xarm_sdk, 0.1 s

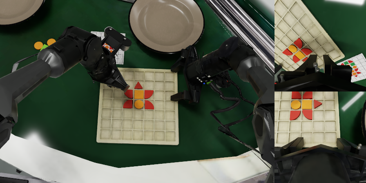R 368 -108 21, -5 51 -86, 100 10 0, 76. L 332 74 68, 10 -24 -97, 55 82 -14, 12. Camera -7 -1 865, 37 0 -93, 12 -99 5
right.set_servo_cartesian([368.3, -107.9, 20.8, -179.8, -30.9, 95.5])
right.set_gripper_position(771)
left.set_servo_cartesian([331.8, 74.4, 68.1, -171.5, 12.3, 147.8])
left.set_gripper_position(120)

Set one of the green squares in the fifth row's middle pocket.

right.set_servo_cartesian([359.8, -110.7, 5.1, -176.8, -29.6, 93.8])
right.set_gripper_position(770)
left.set_servo_cartesian([345.7, 89.2, 71.1, -170.2, 10.1, 160.5])
left.set_gripper_position(170)
